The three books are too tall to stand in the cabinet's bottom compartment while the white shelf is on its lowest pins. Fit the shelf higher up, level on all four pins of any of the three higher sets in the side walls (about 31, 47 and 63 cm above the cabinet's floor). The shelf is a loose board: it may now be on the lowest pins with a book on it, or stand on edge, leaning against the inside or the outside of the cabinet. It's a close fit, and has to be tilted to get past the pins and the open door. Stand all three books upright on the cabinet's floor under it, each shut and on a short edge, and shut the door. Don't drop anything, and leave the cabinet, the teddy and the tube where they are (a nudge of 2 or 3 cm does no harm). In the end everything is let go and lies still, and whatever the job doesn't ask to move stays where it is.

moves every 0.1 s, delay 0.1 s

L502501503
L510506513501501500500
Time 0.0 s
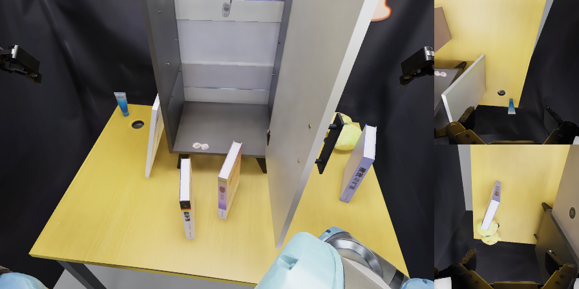C546 R605583378500587549400501498087 L396584375498588548400499498088

L522513527501502501500
L535521540502503501500
L547528549503504501500
L560536554504505501500
L572543554504506502500
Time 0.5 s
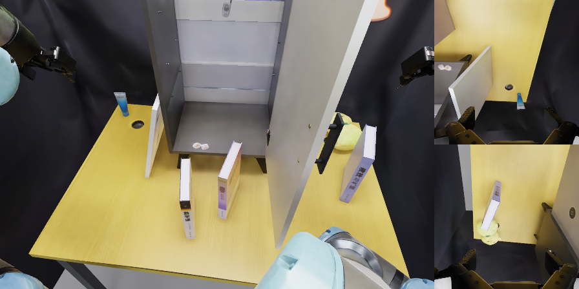C546 R605583378500587549400501498087 L412594393500586551400498503088

L583550551505506501500
L592557543505507501500
L598562533506507500500
L602566521506507500500
L601567508507507499500
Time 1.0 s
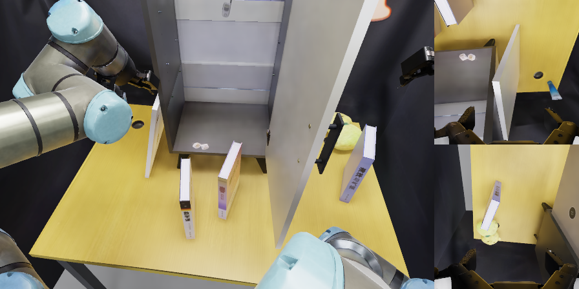C546 R605583378500587549400501498087 L453619413505581558401496513088

L597567496506507498500
L589564485506507498500
L580561478506507497500
L570556472506507497500
L559550470505506497500
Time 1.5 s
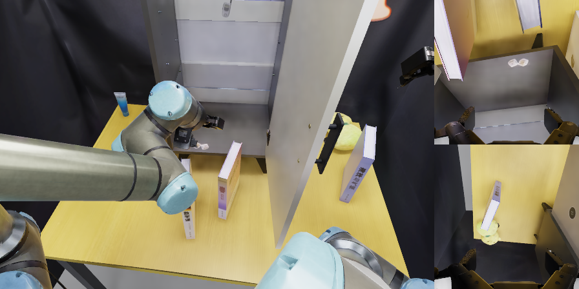C546 R605583378500587549400501498087 L493648407515575565403498524088

L548543469504505497500
L536534473503504498500
L525525479502503498500
L515515487
L506507494
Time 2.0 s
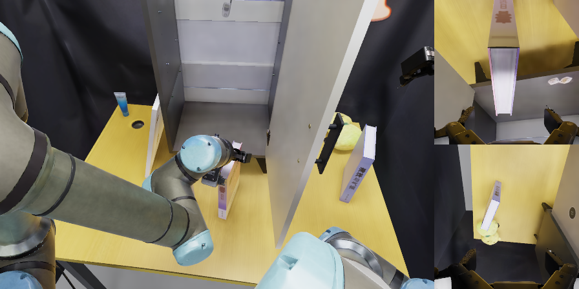C546 R605583378500587549400501498087 L510663397521571567405500530088

L501501499
hold
hold
hold
L500506500500500500472
L500511499500500500472
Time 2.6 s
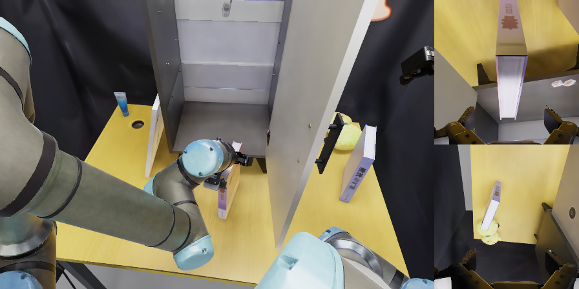C546 R605583378500587549400501498087 L510663396521571567405500530087

L499515498500500500472
L499514498500500500487
L499513499
L500511499
L500510499
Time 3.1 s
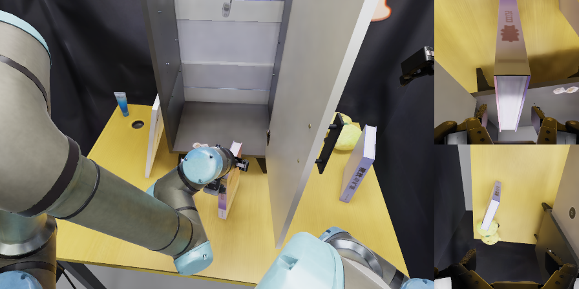C546 R605583378500587549400501498087 L510669396521571567405500530059

L500509499
L499509499
L500508499
L500506499
L500503500500500500460
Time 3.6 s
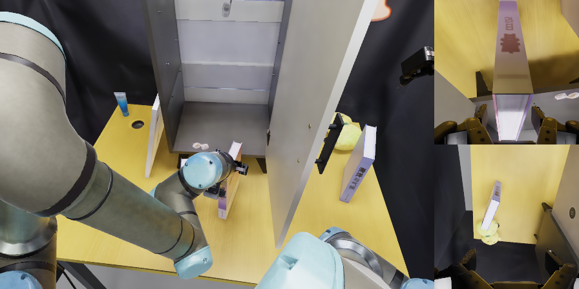C546 R605583378500587549400501498087 L510673396521571567405500530059

L500501500500500500460
L500500500500500500460
L500501500500500500460
L500500500500500500470
L500500500500500500470
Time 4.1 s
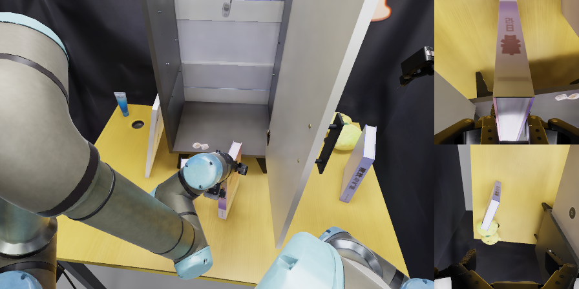C546 R605583378500587549400501498087 L510673396521571567405500530030

L500500500500500500470
L500500500
hold
L500500500
hold
L500494500
L500488500
L500483500
L501485500
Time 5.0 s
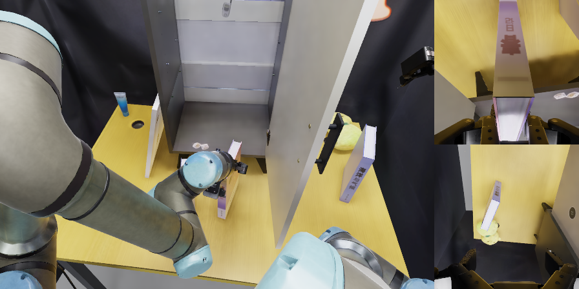C546 R605583378500587549400501498087 L509670395521571567405500530030

L501491500
L501496501
L502498501
L502498501
L501498500
L501498500
L501498500
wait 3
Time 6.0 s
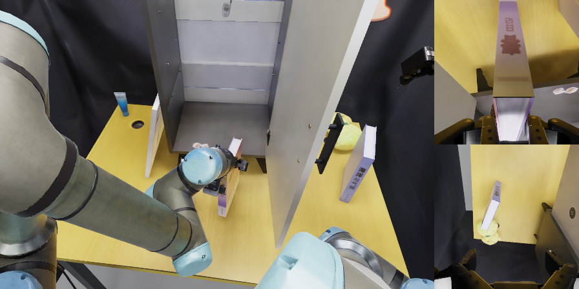C546 R605583378500587549400501498087 L510668395521571567405500530030

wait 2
L502497502
L508487506498499499490
L515473512495499498490
L519457517493498497490
L518446519492498497490
L514439518492497497490
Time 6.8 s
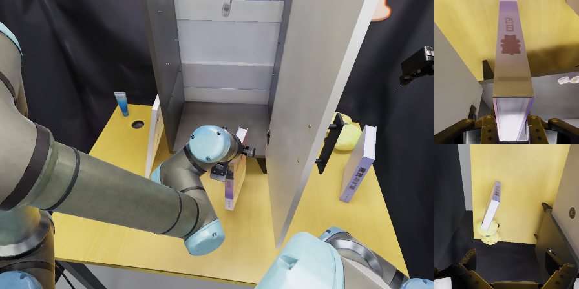C546 R605583378500587549400501498087 L516654401522575563404505528030

L508439515492498496490
L503447511493498497490
L499464506495499498490
L499484502
L499497500
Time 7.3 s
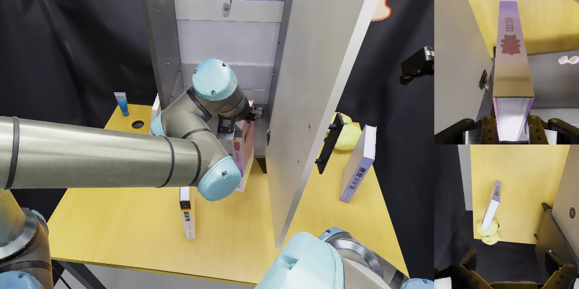C546 R605583378500587549400501498087 L517634406524579556404512525030

hold
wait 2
L502500511501499500490
L505497539504495502490
L507496576507491504490
L504498603510487506490
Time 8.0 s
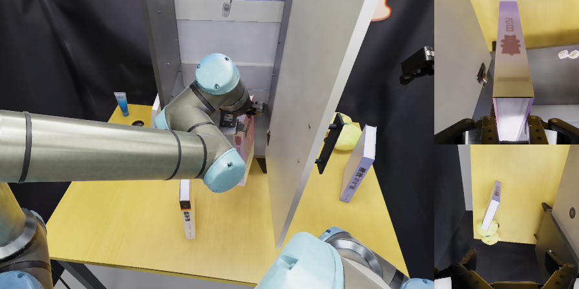C546 R605583378500587549400501498087 L519632423517577562402508518030

L496505611510486506490
L490508598509487506490
L489508568505491504490
L493505531502496502490
L497502508
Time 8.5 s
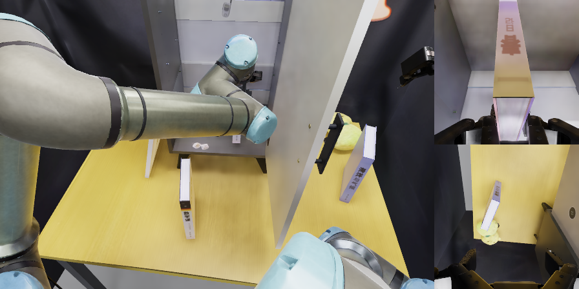C546 R605583378500587549400501498087 L515634455503571570400500504030

hold
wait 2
L500506500
L500512500
L500517500
L500515500
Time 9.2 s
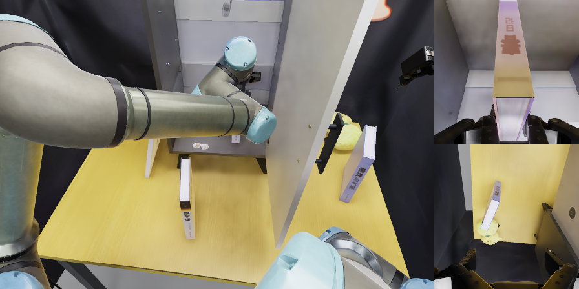C546 R605583378500587549400501498087 L515637455503571570400500504030

L500509500500500500523
L500504500500500500523
L500501499500500500523
L499502499500500501518
L499502499500500501505
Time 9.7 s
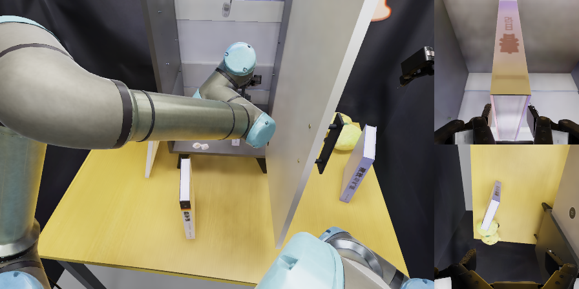C546 R605583378500587549400501498087 L515639455503571571400500504053

hold
hold
hold
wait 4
L500494498500500500517
L500489496500500500517
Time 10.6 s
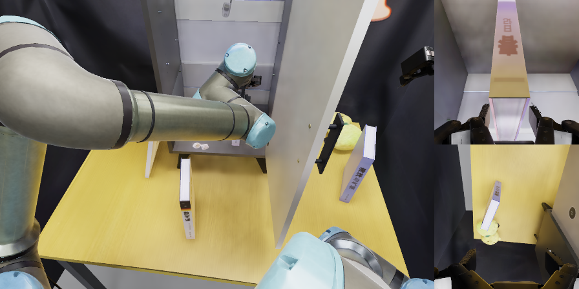C546 R605583378500587549400501498087 L515640455503571571400500504053

L500483495500500500516
L500482495500500500505
L500482495
L500482494
L500482494
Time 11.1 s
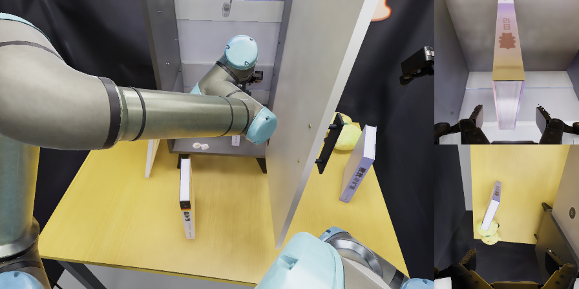C546 R605583378500587549400501498087 L515633452502571570400499504070

L500486496
L500493499
L500497501
L500497501
L500497501
L500497501
L500498500
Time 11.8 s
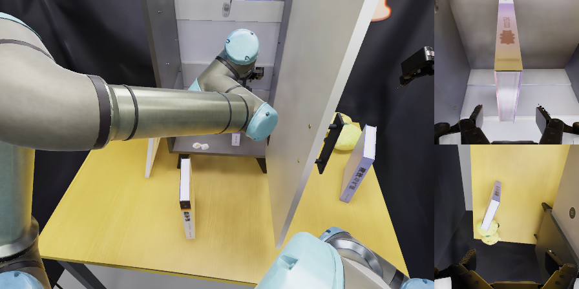C546 R605583378500587549400501498087 L515630451502571570400499504070

hold
hold
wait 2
L494500488
L480500461500498501500
L465500438501496502500
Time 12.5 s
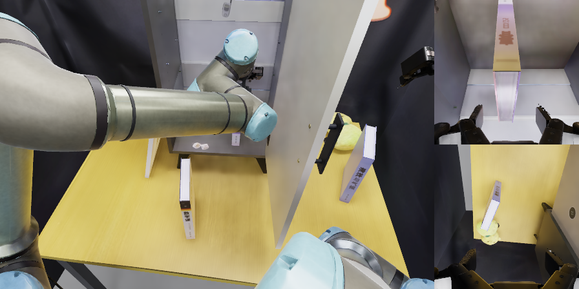C546 R605583378500587549400501498087 L512630447502571570400499503070

L466501442501496503500
L481501469
L495501492
hold
hold
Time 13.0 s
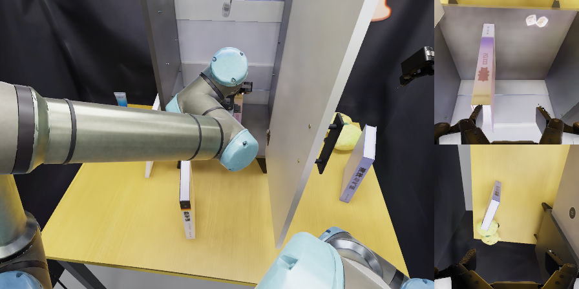C546 R605583378500587549400501498087 L504630432498570571400497500070

hold
L500504494
L498511479499499499500
L494521457498498499500
L487530438498497499500
L478537426498497499500
L468542421499496499500
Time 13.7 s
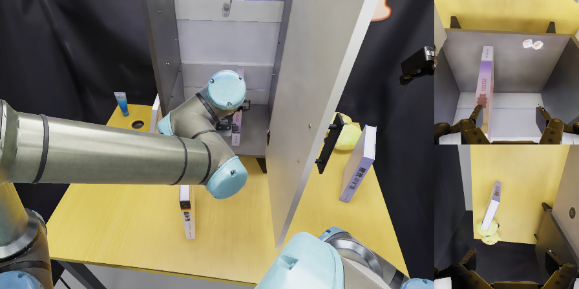C546 R605583378500587549400501498087 L501640412496572569400498497070

L460543422500496499500
L454542429501496499500
L451539440501497499500
L453534453501497499500
L461526466
